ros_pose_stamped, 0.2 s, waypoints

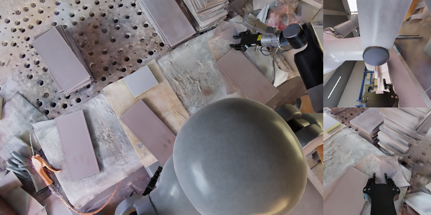R 367 -424 68, 54 41 -74, 61 -79 1, 34. L 55 141 58, 51 -86 0, 0 0 -100, 35. Camera 134 84 1100, 13 -8 -99, -50 -87 0
right_pose: {position: {x: 0.3666, y: -0.4239, z: 0.0680}, orientation: {x: -0.882, y: -0.303, z: -0.344, w: 0.111}}
right_gripper: {position: 0.0343}
left_pose: {position: {x: 0.0552, y: 0.1410, z: 0.0579}, orientation: {x: -0.186, y: 0.681, z: -0.683, w: 0.187}}
left_gripper: {position: 0.0348}

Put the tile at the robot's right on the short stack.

right_pose: {position: {x: 0.3699, y: -0.4229, z: 0.0840}, orientation: {x: -0.883, y: -0.302, z: -0.341, w: 0.113}}
right_gripper: {position: 0.0339}
left_pose: {position: {x: 0.0550, y: 0.1410, z: 0.0580}, orientation: {x: -0.186, y: 0.681, z: -0.683, w: 0.188}}
left_gripper: {position: 0.0339}
